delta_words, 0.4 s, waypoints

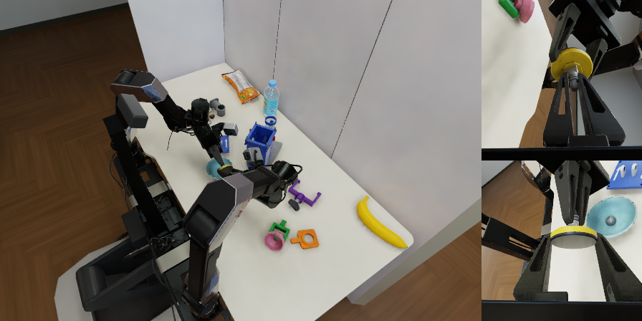R -41 683 522, -66 31 68, 72 50 48, 47. L -59 681 554, 47 11 -88, -17 -96 -22, 12. Camera 831, 0 77 64, 100 0 0

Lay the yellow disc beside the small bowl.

R down 1 away 1 tipaway 0 open 11 L right 0 close 12
